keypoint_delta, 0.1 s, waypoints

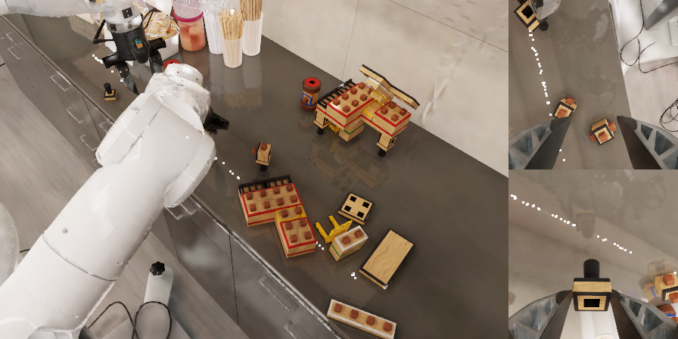R -126 730 722, 8 86 51, -95 -8 28, 30. L -269 654 787, 8 99 -8, -85 3 -53, 43. Camera 807, 0 78 63, 100 0 0

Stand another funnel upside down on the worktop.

R494513503483498503541506485 L500500496477500519487503520
